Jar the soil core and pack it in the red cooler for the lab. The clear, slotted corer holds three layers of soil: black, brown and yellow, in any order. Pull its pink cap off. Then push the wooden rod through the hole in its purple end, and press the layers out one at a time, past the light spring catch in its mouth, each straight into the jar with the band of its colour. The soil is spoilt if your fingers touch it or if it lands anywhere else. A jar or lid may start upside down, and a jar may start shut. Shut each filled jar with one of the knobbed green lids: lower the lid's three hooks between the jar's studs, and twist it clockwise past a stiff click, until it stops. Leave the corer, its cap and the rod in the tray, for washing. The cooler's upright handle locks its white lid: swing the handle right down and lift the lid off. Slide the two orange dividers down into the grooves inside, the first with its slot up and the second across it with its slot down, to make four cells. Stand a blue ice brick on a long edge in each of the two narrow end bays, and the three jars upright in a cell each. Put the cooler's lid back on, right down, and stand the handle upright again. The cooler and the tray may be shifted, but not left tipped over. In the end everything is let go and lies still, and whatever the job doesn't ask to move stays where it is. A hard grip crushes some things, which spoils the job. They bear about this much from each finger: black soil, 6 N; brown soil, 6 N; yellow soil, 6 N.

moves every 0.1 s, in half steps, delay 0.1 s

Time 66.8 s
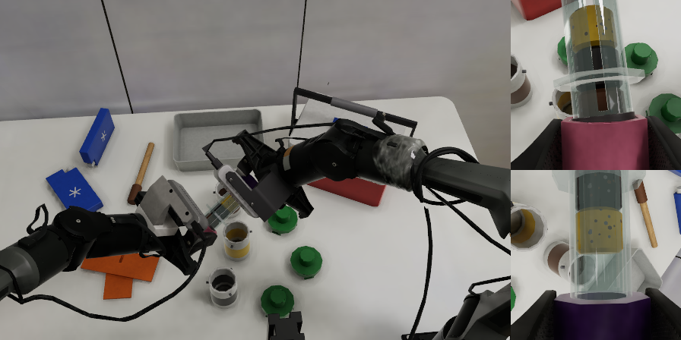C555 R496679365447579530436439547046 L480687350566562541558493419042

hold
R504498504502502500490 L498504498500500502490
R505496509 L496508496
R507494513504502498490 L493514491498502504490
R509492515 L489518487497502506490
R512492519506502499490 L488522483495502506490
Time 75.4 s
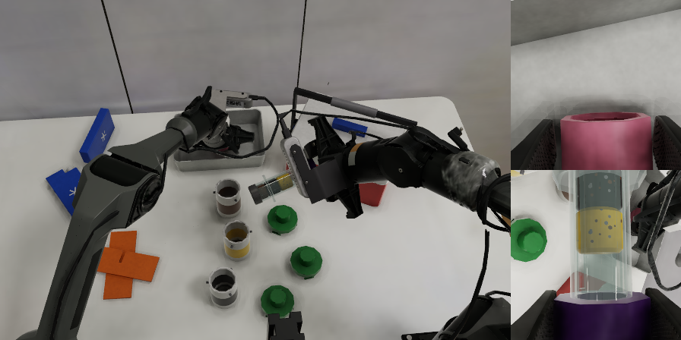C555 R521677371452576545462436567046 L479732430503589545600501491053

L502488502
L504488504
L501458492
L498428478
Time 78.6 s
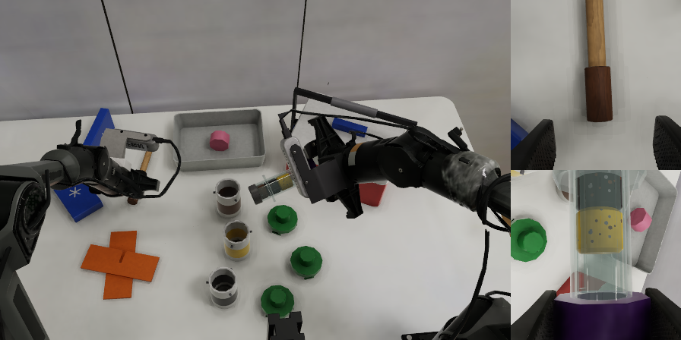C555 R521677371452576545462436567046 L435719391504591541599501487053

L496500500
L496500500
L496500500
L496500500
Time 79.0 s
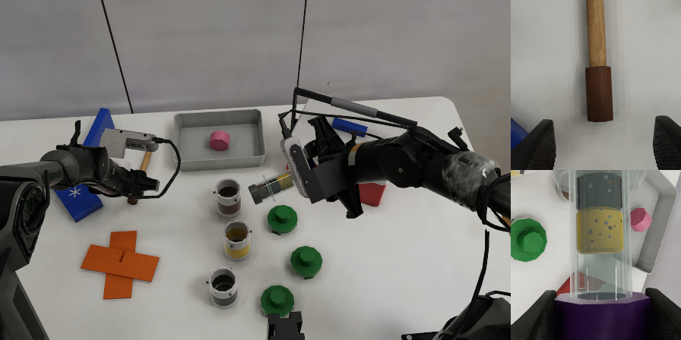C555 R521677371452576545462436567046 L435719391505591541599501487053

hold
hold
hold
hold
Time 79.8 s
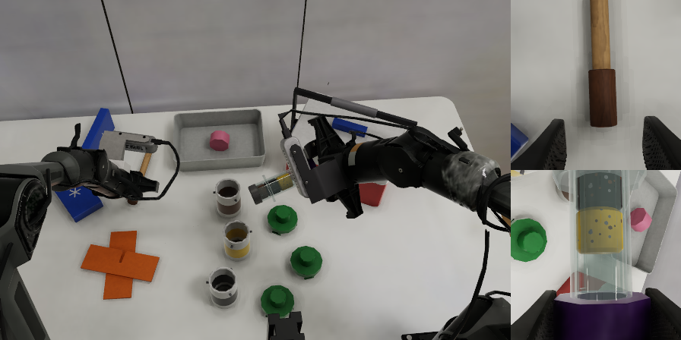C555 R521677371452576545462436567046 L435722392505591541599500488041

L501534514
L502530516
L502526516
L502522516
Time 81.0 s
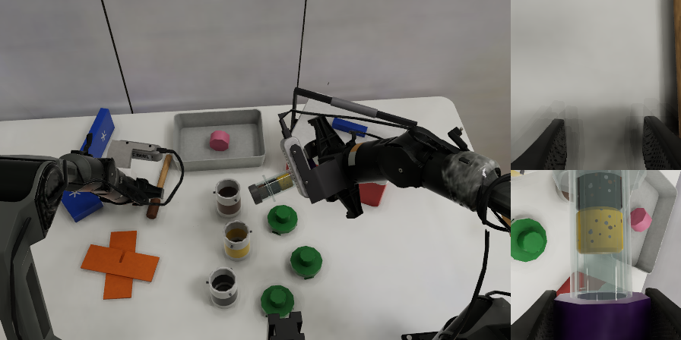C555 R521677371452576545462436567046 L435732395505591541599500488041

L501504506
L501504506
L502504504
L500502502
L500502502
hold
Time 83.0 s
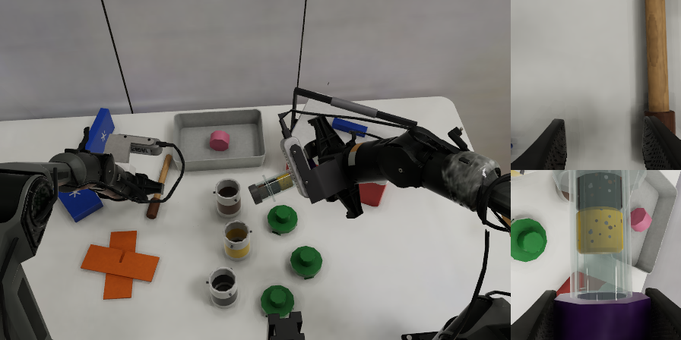C555 R521677371452576545462436567046 L439722390505591541599500488041

L526488462492502501500
L519492468494500501500
L515494473
L514494475
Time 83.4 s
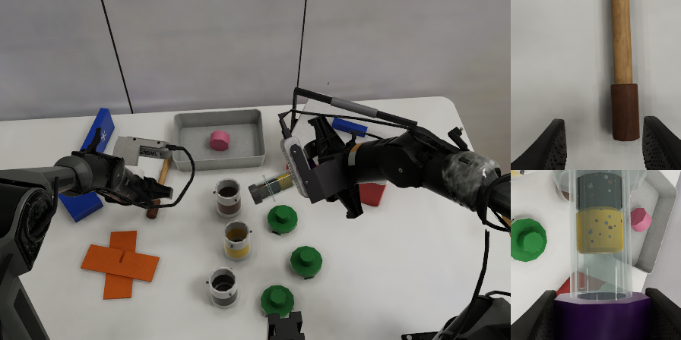C555 R521677371452576545462436567046 L442720386505592539599500488041

L512494477496502502500
L512494477
L512494477
L508496481
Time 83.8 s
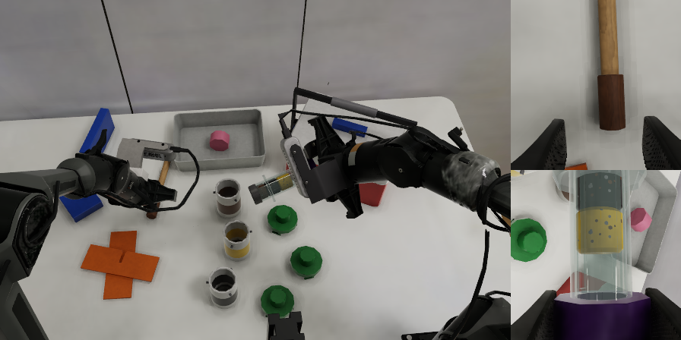C555 R521677371452576545462436567046 L445719384505592538599500487041

L503498484
L499500488
L499500488
L499500492
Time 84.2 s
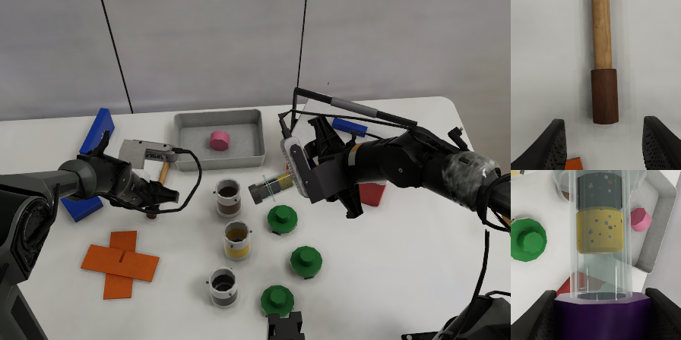C555 R521677371452576545462436567046 L445719383505593537599500487041

L500500496
hold
hold
hold
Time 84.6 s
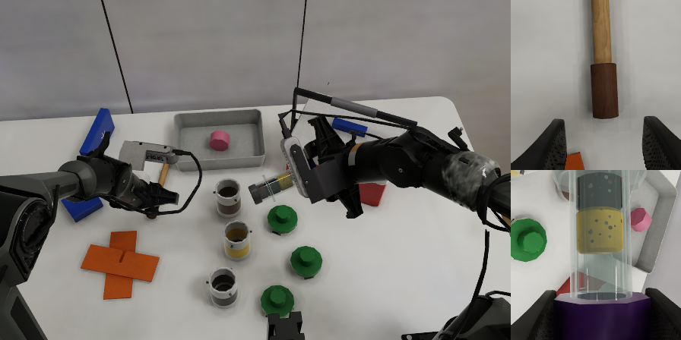C555 R521677371452576545462436567046 L445719382504593537599500487041

L503522506
L505542513498498500500
L507552515
L507544515
L508534519
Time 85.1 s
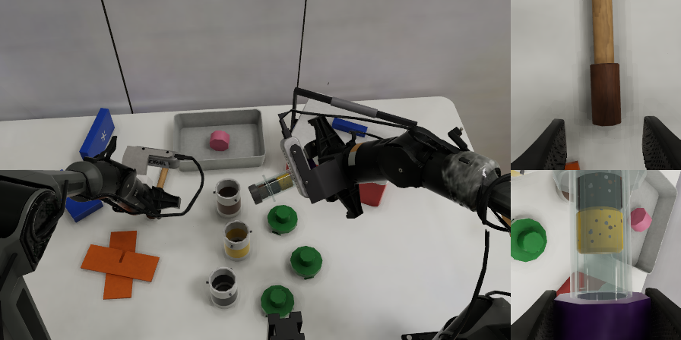C555 R521677371452576545462436567046 L445725383503594535599501488041

L506530519
L506526521
L506520521
L506518521
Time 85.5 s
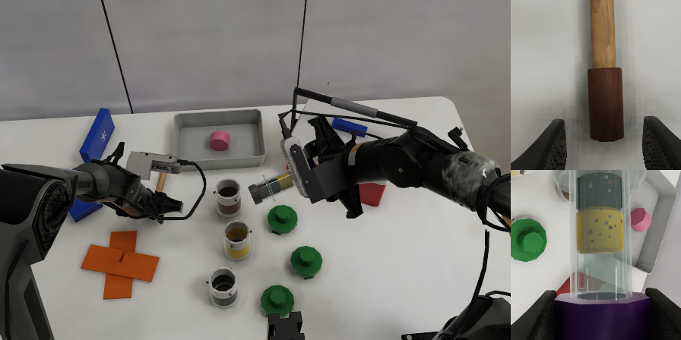C555 R521677371452576545462436567046 L446729384503594534599501488041

L506516521
L506516521
L504516520
L504510518
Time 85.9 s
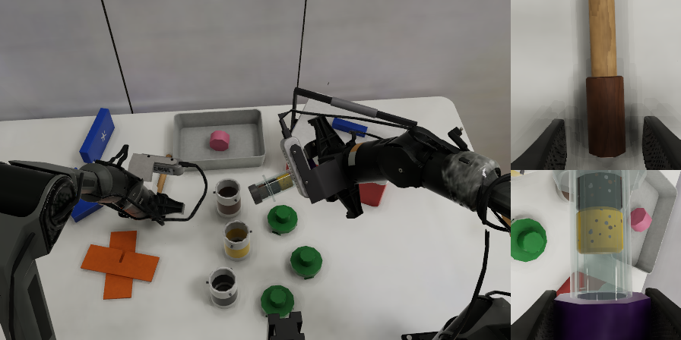C555 R521677371452576545462436567046 L446732385503594535599501488041

L504504516
L503502514
L503502514
L503502514
L503502512
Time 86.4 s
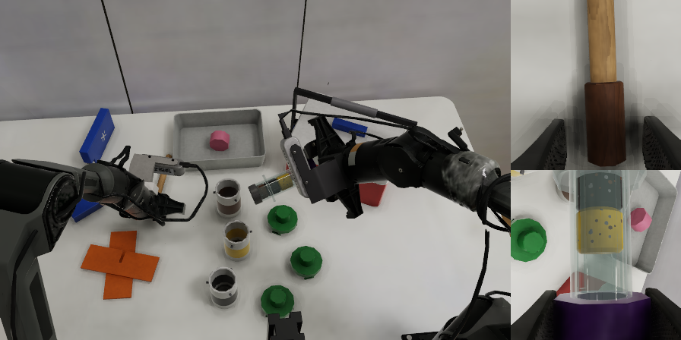C555 R521677371452576545462436567046 L446733386503594535599501488041

L501500510
L499500508
L500500504
hold
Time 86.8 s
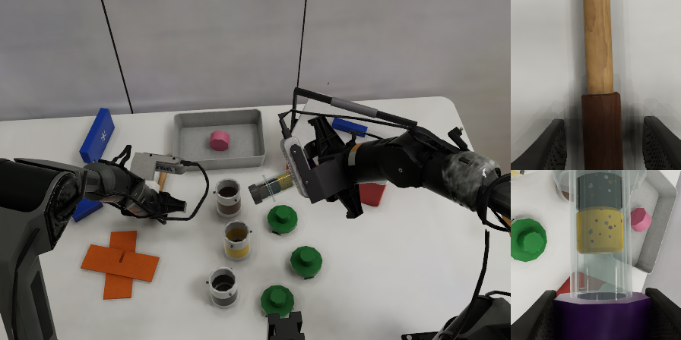C555 R521677371452576545462436567046 L447733387504593536599500487041

hold
hold
L500500500500498500460
L500500500500498500460
L500500500500498500475
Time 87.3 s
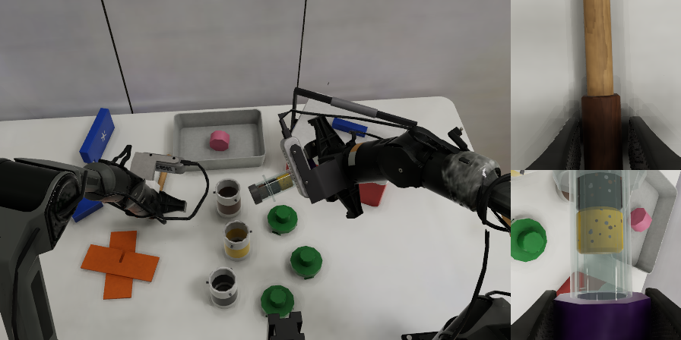C555 R521677371452576545462436567046 L447733387504593536599500488022

L500500500500500500481
L500500500500500500481
L500500500500500500481
R496502504489510507490
R489502505479520514490
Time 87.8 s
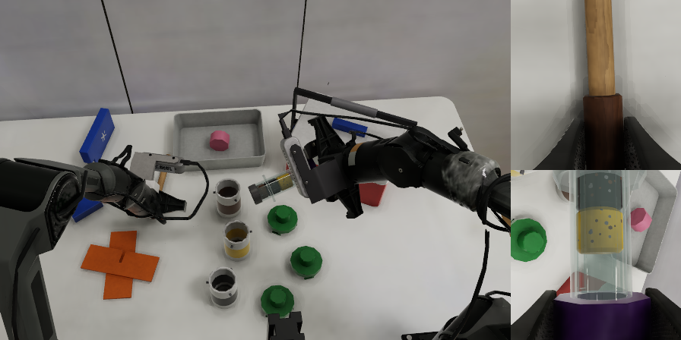C555 R521677371452576545462436567046 L447733387504593536599500488019

R485504509472528519490
R483506510466534521490
R483508510464536521490
R485508509464536521490
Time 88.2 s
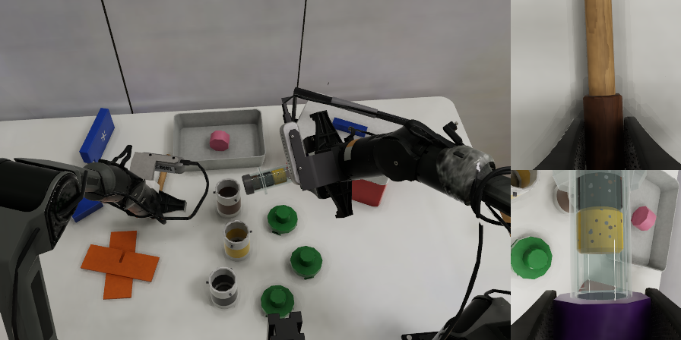C555 R518677372451577541481444581046 L447733387504593536599500488019

R485508509464534521490
R483508508464534521490
R483508510462534521490
R483508510462534521490
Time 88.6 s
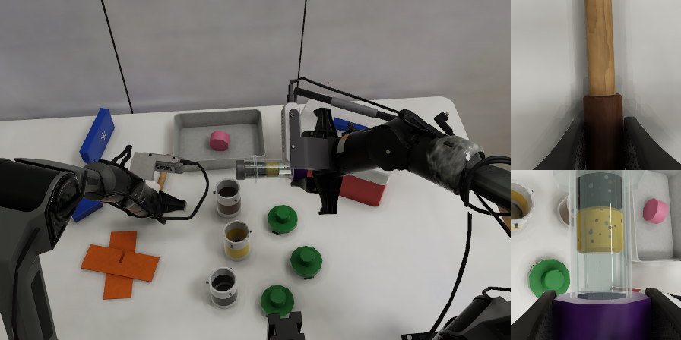C555 R516677373450578537503459591046 L447733387504593536599500488019

R483508508462534521490
R483508508464534519490
R483508508464534519490
R483506508462534519490
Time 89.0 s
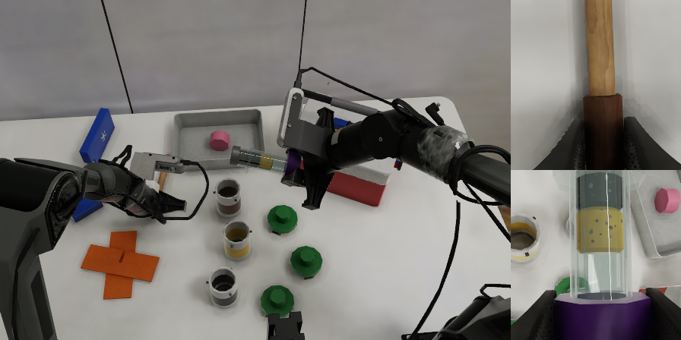C555 R513678374448579533524477594046 L447733387504593536599500488019

R483506508462534519490
R483506508462534519490
R485506509464532517490 L500470500
R485506509466530517490 L500440500
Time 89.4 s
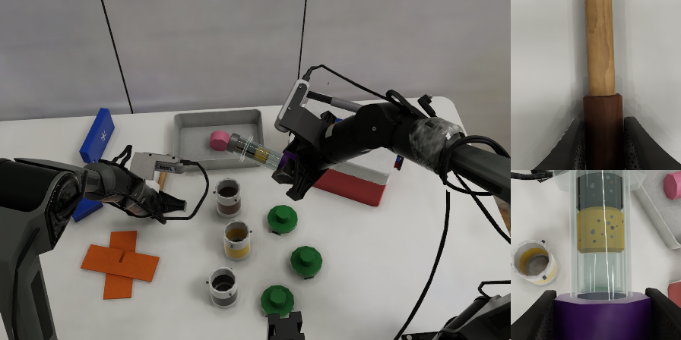C555 R511679375446579528543498590046 L447733387504593536599500488019

R487506507473524513490 L500428498
R487506507473522513490 L502416498500496498490
R487504507473522513490 L502414496500494496490
R489504505475520512490 L502422496500494496490
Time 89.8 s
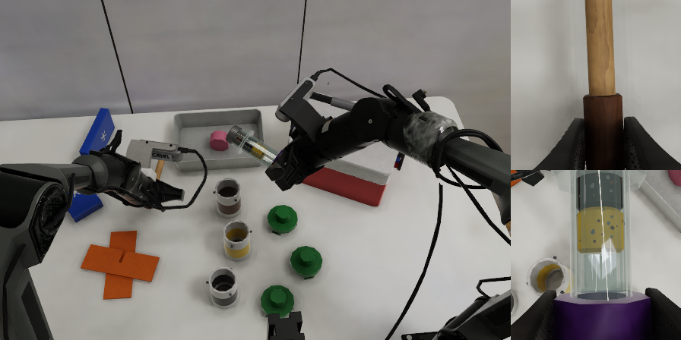C555 R509679376444579525555513582046 L446721387504593537600500490019

R487504507471522513490 L508432497501484488490
R485506507467526513490 L511438495502472480490
R483506508462530515490 L515438495503464472490
R481506508462530517490 L516436496503460468490
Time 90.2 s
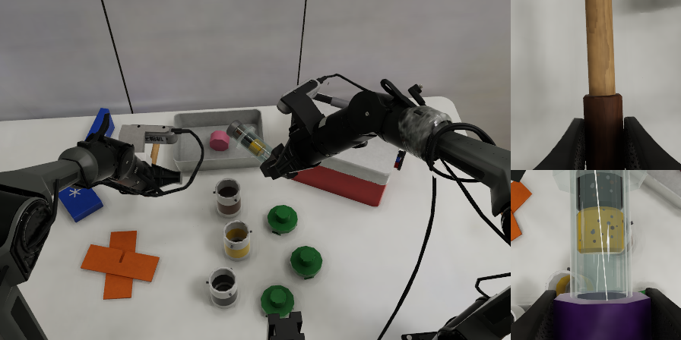C555 R507680377442578522564527572046 L447712388506592538600494499019

R483506508460530516490 L516436498501460468490
R483504506460530516490 L518436498501460466490
R481504506460530516490 L518436498501460466490
R481504506460530516490 L516436498499460464490
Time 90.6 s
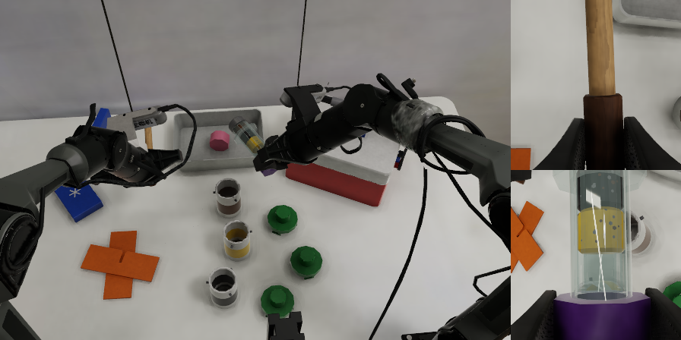C555 R505681379439577517572545552046 L451703388513590542595477520019

R481504506460530516490 L516434498499462464490
R483504506460528516490 L516434498499464464490
R483504506458528516490 L516434498498464462490
R481504506458528514490 L516434498498464462490
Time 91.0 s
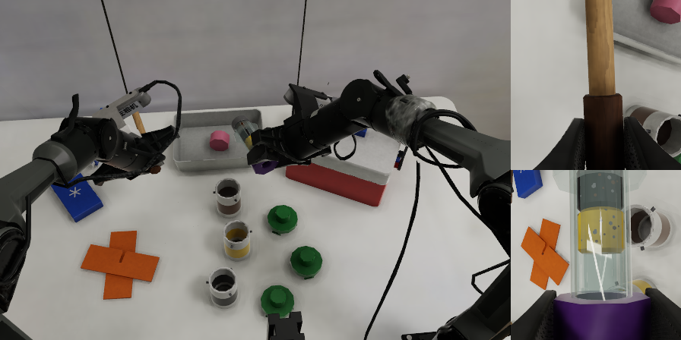C555 R502681380435575514575560528046 L453694388520587545583461539019

R481504506458526514490 L518432496498466462490
R481502506458526514490 L518432496498466460490
R483502506458526516490 L518430496496468459490
R482502504458526516490 L518430496494468457490
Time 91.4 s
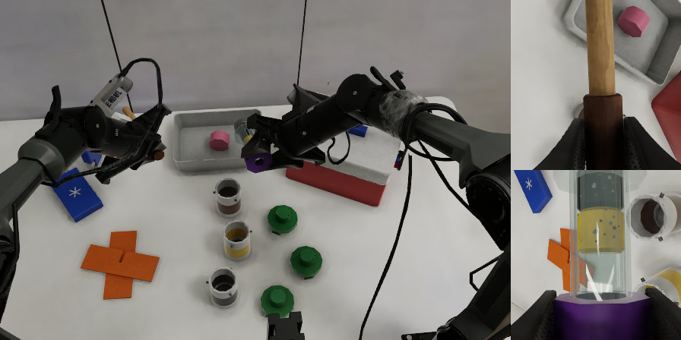C555 R499682382431572509572569498046 L456683389529582549562444556019

R482502504456526514490 L518430496494470457490
R482502504456524514490 L519430494494472457490
R482502504456524514490 L519430494494472457490
R482502502456524514490 L521428494492474457490
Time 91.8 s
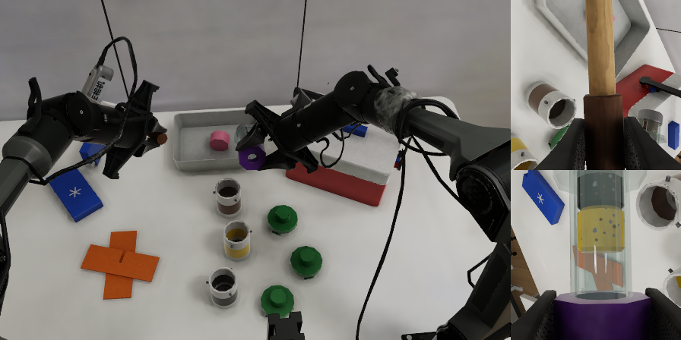C555 R497682383428569506566571474046 L458674389537577552540436566019

R482502502456522514490 L521426494492474455490
R482502504456522516490 L521426494490476455490
R482500504454522516490 L521426494490478455490
R482500504455522514490 L523424494490480455490
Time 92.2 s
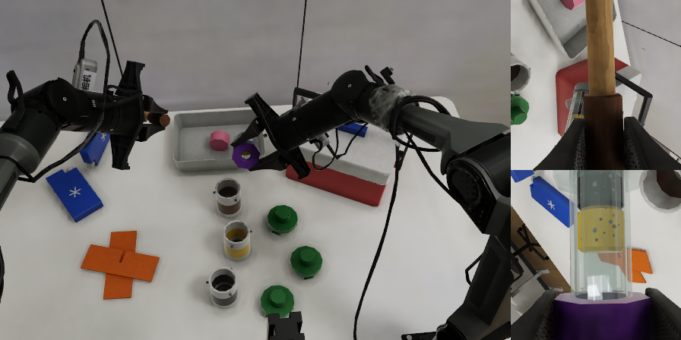C555 R494683385424565503554565446046 L461663389547569555511434574020

R482500502455522514490 L523424492488480453490
R482500502455520514490 L523422490488482453490
R482498502454520516490 L523422490488484453490
R482498502452520516490 L525422490486486453490
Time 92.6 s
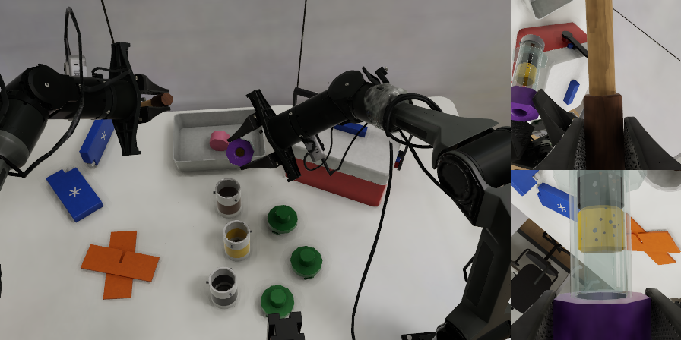C555 R491684386420561500540553425046 L464652390556560557485439578020

R482498502452518516490 L533426491484490452490
R482498502453518514490 L541430490482494452490
R482496502453518514490 L551448491476500454490
R482496500452518516490 L559466494472504455490
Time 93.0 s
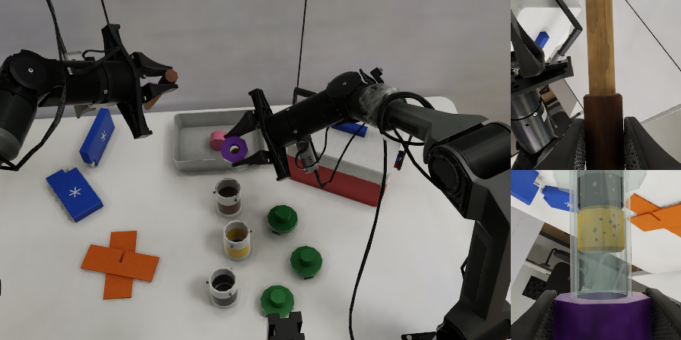C555 R489685388417556497528537412046 L468642390565551557468450581020

R482496500450516515490 L563488494466506459490
R482496500450516515490 L565498494463508462490
R482504500455514514490 L563502492463508464490
R484510500463510513490 L557502489467508469490
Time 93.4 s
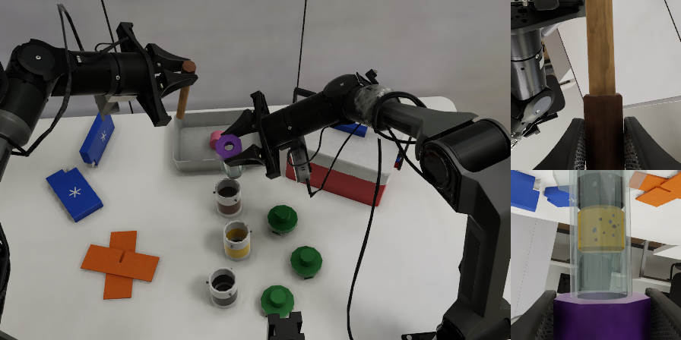C555 R486686389414550495513513402046 L478641391576545547460476588020

R486510499471506511490 L547500488472508475490
R492504497479502510490 L537502489480506480490
R495496493487498509490 L529504489485506485490
R497492494491496507490 L525506490489506489490
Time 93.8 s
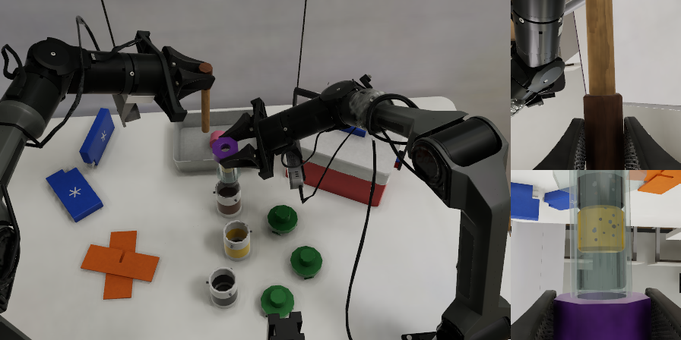C555 R485689390412548494508504400046 L483642391581541541459491591020

R497492492493496505490 L525510488489506489490
R497492492493496505490 L523514488487506491490
R499492492493496505490 L523514488487506491490
R499494494495496506490 L519512488489506491490
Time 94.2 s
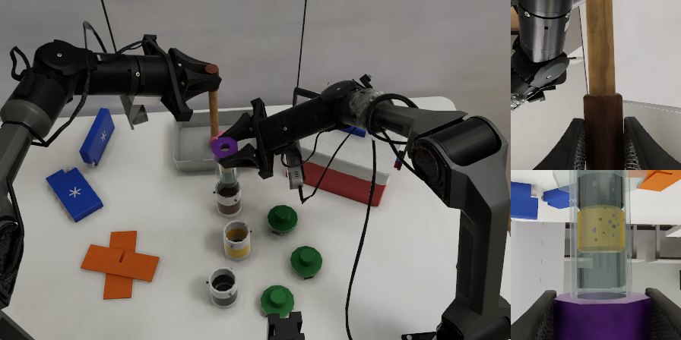C555 R485688390412547493509503400046 L485644391583540539459495591020

R498496496 L515506487491504493490
L513502487494504495490
L511500487494504495490
L511500487496504496490
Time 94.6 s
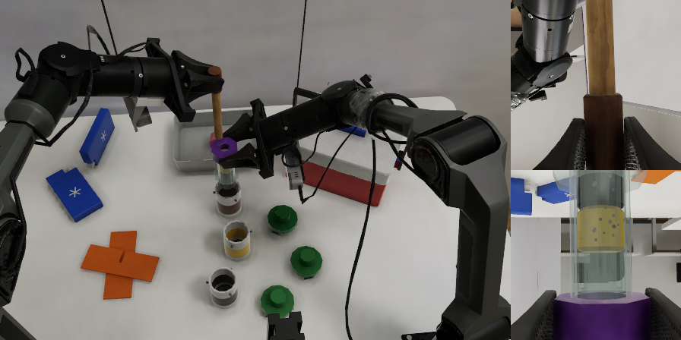C555 R485687389411545492510501400046 L486645392583540538459498591020

L511502487496504496490
L509500489
L505498492
L503498494
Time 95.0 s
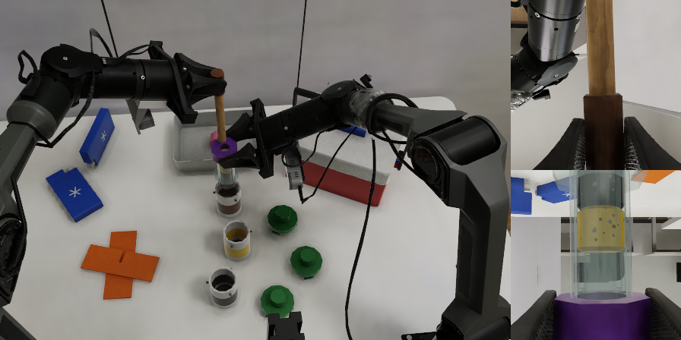C555 R485687389411545492510501400046 L487645390585539537460500592020

hold
hold
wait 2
R502504498 L502502496
R502508496 L507508491
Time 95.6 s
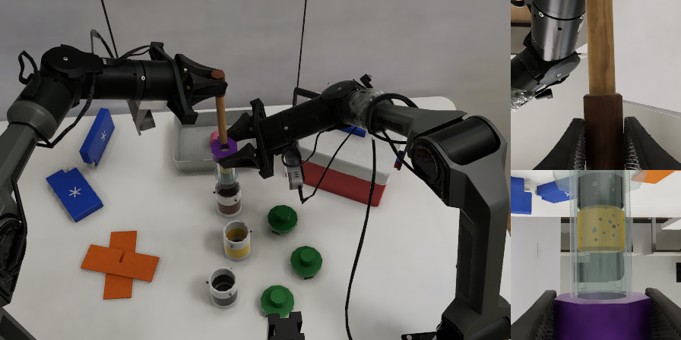C555 R485687389411545492510501401046 L487645390585539536460501592020

R502512496 L505512492
R502518496 L502512498
R502522498 L498510504
R502524498 L497510508
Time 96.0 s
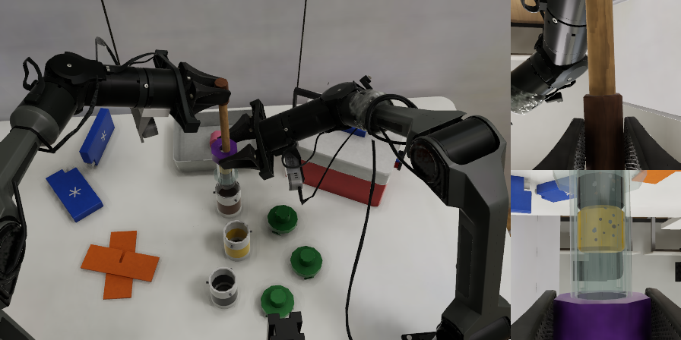C555 R485689389411544491510502401046 L488648388586539534462502593020

R504522498 L497510508
R504520498 L497510508
R504520498 L497510508
R502520500 L497512508
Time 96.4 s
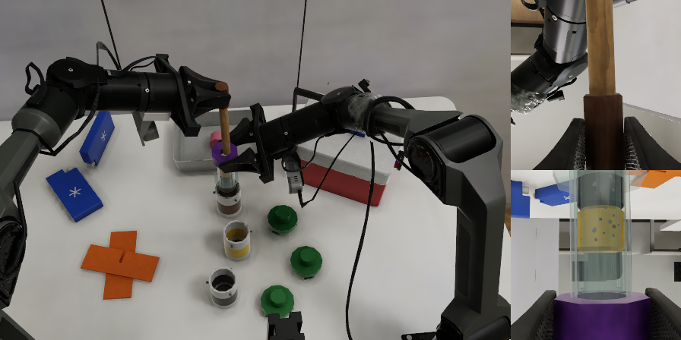C555 R485690389411544491511501401046 L488649388586539534462502593020

R502522500 L495512510
R502522502 L493514511
R502522502 L493516511
R502520502 L493520513
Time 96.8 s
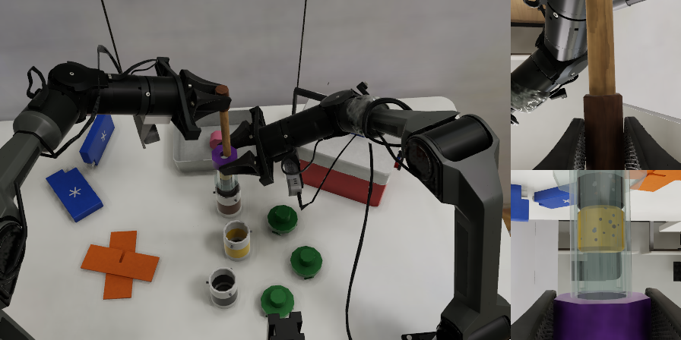C555 R484693389411544491511501401046 L488651388586538534463501593020

R504518502 L493520515502494502490
R504514500 L493518515502494502490
R504512500 L493518513
R504510502 L493516511
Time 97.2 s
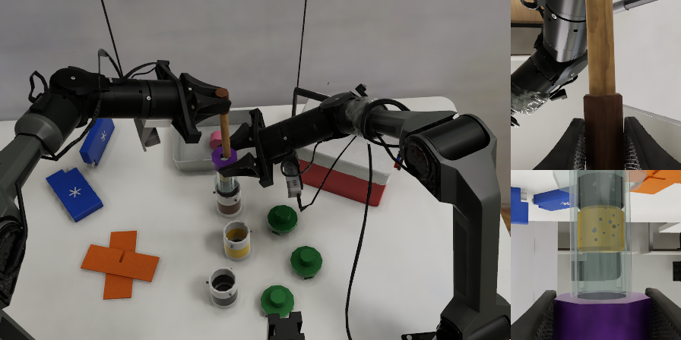C555 R484694389411544490511501401046 L488653388586538535462500593020

R504510502 L493512511
R504510502 L495508512
R504508500 L495508512
R502506500 L493508511
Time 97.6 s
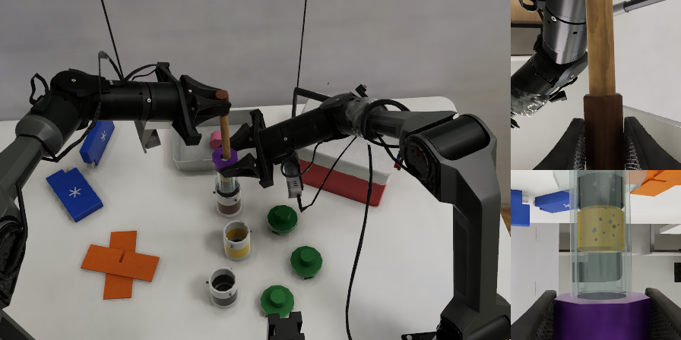C555 R485694389411544491510501401046 L488653388586538535462500593020

L493508511
L495506510
L497504508
L498502504
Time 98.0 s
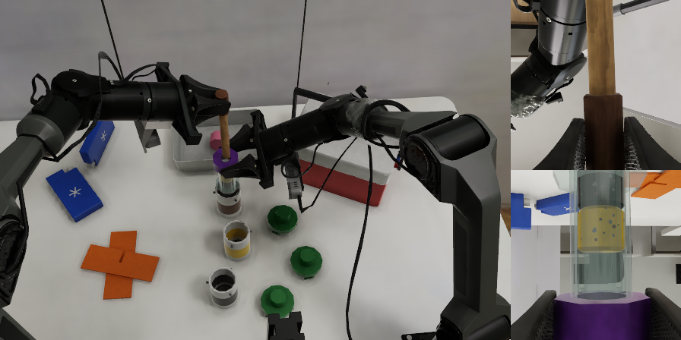C555 R485695389411545491510501401046 L488654389585539536461500592020

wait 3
R498500498 L500500500
R496498496 L498502502500502502490
R496498496 L498508502
R496498496 L498512502
R496498496 L500514500
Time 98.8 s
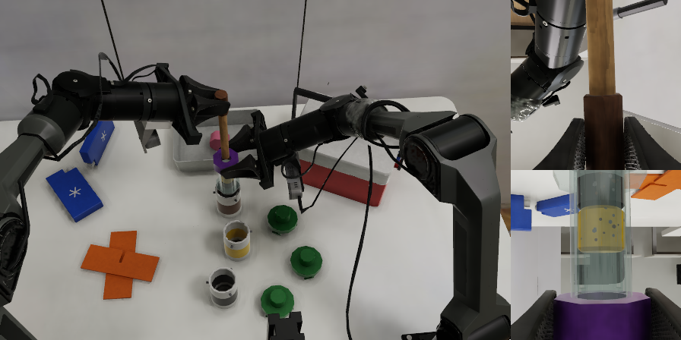C555 R485695389411545492510501400046 L488655389585539536461500592020

R498496496 L500516500
R498496496 L500514500
R496496498 L500516500
R496494498 L500516500
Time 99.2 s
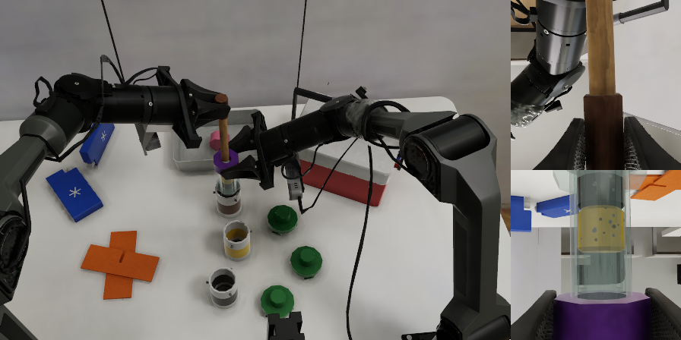C555 R485696389411545492509500400046 L488657389585539535462499592020

R498494500 L500516500
R498494500 L500520500
R498496500 L500520500
R498496500 L500520500
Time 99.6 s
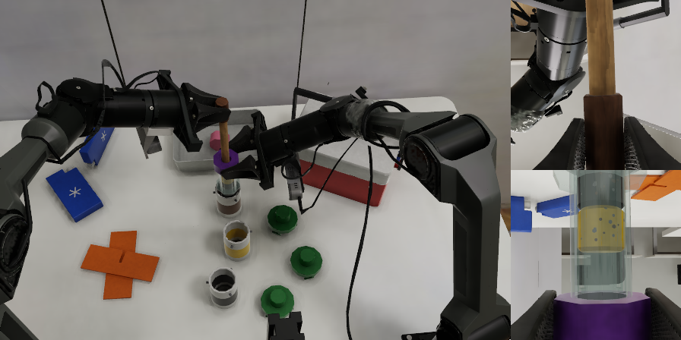C555 R485696389411545492509500400046 L488660389585539536462500592020

R498496500 L500520502
R500496500 L500520502
L500518502
L500518500
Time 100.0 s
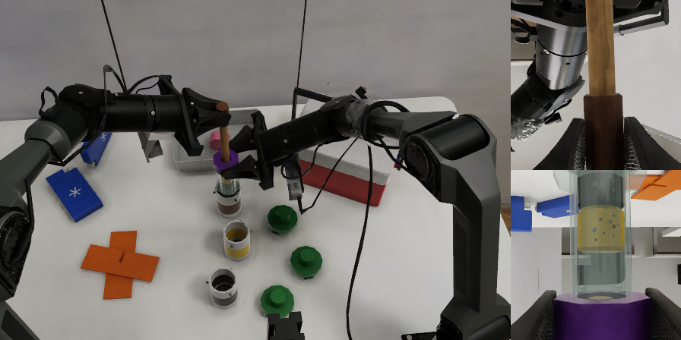C555 R485696389411545492509500400046 L488663389585539536461500592020

L500518500
L498518500
L498518502
L500520500
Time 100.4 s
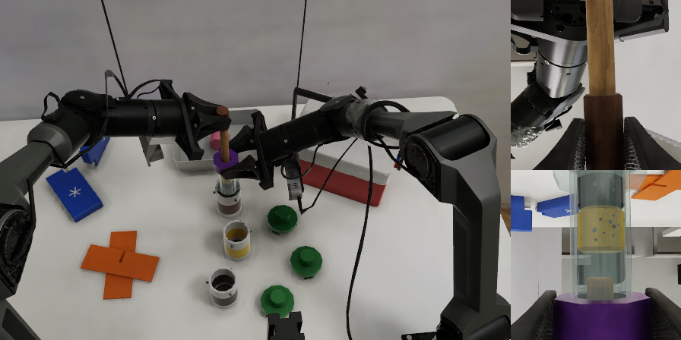C555 R485696389411545492509500400046 L488665389585539536461499592020

L500518500
L500518500
L500518500
L500516500
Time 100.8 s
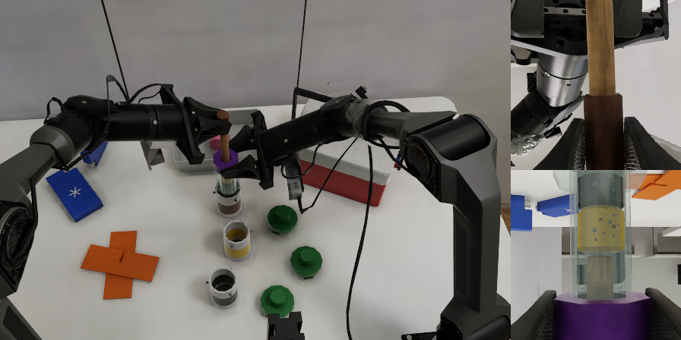C555 R485695389411545492509501400046 L488668389585539536461499592020

L500518500
L500524500
L498526500
L498530500
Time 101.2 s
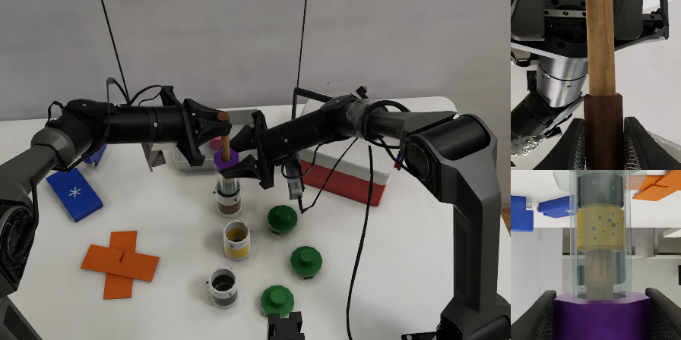C555 R485696389411545492509501400046 L488668389585538536461499592020

R498498496 L498534500
R496498496 L498536500
R496496496 L498530500
L498514500
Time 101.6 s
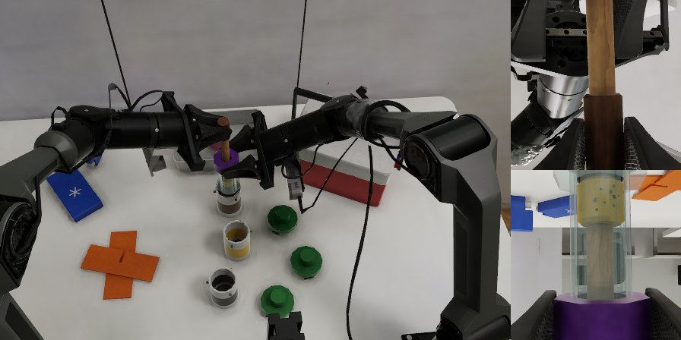C555 R485695389411545492509500400046 L488672389585539536461500592020

L500506500
hold
hold
hold
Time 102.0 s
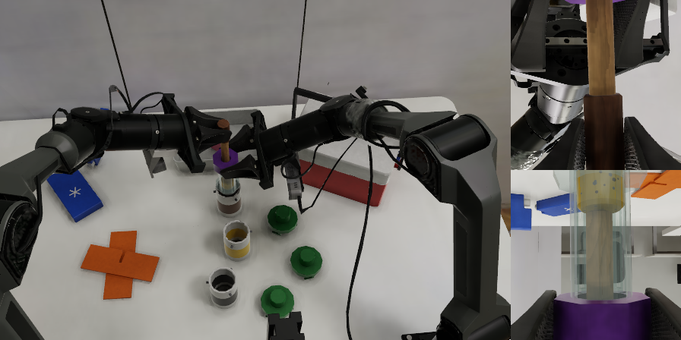C555 R485695389411545492509501400046 L488673389585539536461500592020

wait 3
R504502504 L498490500
R505502507 L498480500
R505494507 L500458500
R504488504 L500438498
